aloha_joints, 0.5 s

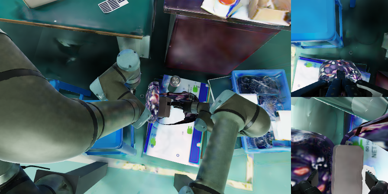R joints 67 22 69 -161 -39 150, 523 -149 213, 10 80 -60, 3 -60 -80, 87. L joints 52 -50 118 -158 -91 47, 486 92 649, 0 0 -100, 99 11 0, 1. Camera 230 1 1530, 24 3 -97, 14 -99 1
[0.908, -0.877, 2.066, -2.762, -1.583, 0.814, 0.01, 1.178, 0.376, 1.201, -2.816, -0.680, 2.620, 0.99]

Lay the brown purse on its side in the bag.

[0.908, -0.877, 2.066, -2.762, -1.583, 0.814, 0.00, 1.179, 0.393, 1.177, -2.826, -0.667, 2.644, 1.00]
